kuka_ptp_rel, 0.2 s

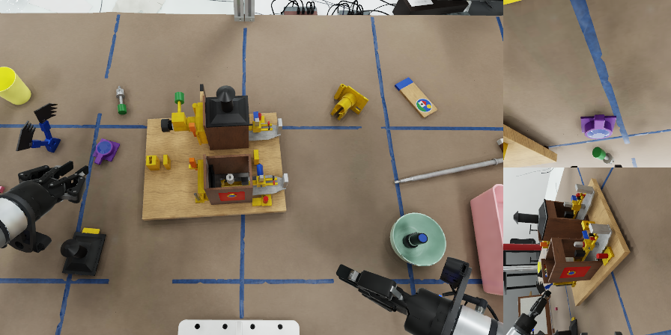R joints -9 -100 112 5 52 102, 208 -195 175, 47 77 -43, -22 -36 -90, 27. L joints -20 -83 -104 -155 -61 127, 441 376 97, 73 -23 -64, 31 95 2, 36. Camera 187 -18 796, 35 -1 -94, 0 -100 1

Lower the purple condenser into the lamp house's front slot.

R: GRIP(27.2)
L: PTP_REL {A1 -0.16, A2 -0.04, A3 -0.40, A4 0.79, A5 -0.25, A6 -0.22}
L: GRIP(36.4)
